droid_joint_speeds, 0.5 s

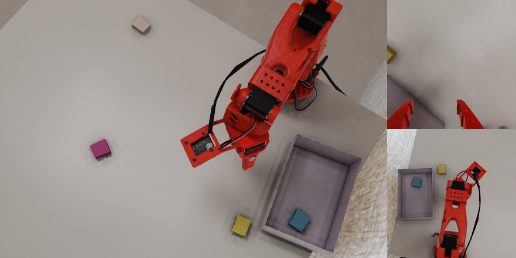R joints -8 -13 27 74 57, 172 29 87, 12 -1 -99, -46 -89 -5, 38. Camera 358 96 766, -23 -20 -95, -66 75 0

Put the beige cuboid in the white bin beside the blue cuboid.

[1.42, 0.00, 0.16, -0.22, 0.52, 0.66]
